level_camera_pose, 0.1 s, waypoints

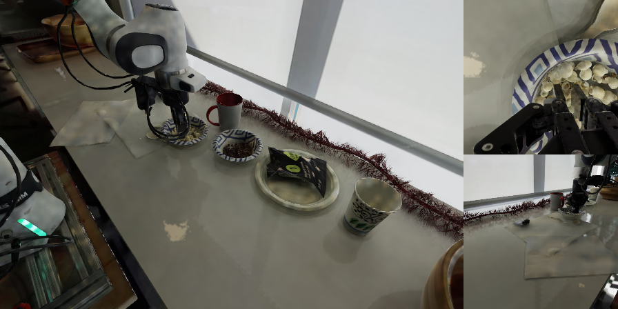R -151 444 590, 0 100 0, -36 0 93, 15. Camera 480, 2 67 74, 100 -2 0
R462611397500600500464500593015

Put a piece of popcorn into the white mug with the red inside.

R463611398500600500464500593015
